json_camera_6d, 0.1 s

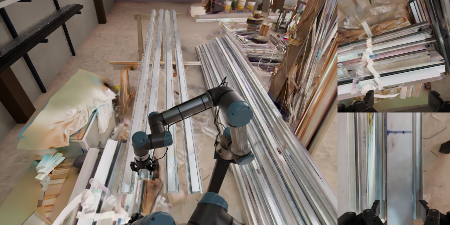R -139 349 1105, 0 74 67, 100 0 0, 66. L -158 428 637, -46 55 70, -30 64 -71, 88. Camera 1920, 1 -75 -67
{"right": {"position": [-0.139, 0.349, 1.105], "rotation": [-0.003, -0.669, 0.743, 1.000, 0.001, 0.005], "gripper": 0.066}, "left": {"position": [-0.158, 0.428, 0.637], "rotation": [0.837, 0.532, 0.126, -0.301, 0.640, -0.707], "gripper": 0.088}}

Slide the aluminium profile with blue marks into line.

{"right": {"position": [-0.139, 0.356, 1.111], "rotation": [0.004, -0.669, 0.743, 1.000, 0.005, 0.000], "gripper": 0.026}, "left": {"position": [-0.158, 0.428, 0.637], "rotation": [0.837, 0.532, 0.126, -0.301, 0.640, -0.707], "gripper": 0.088}}
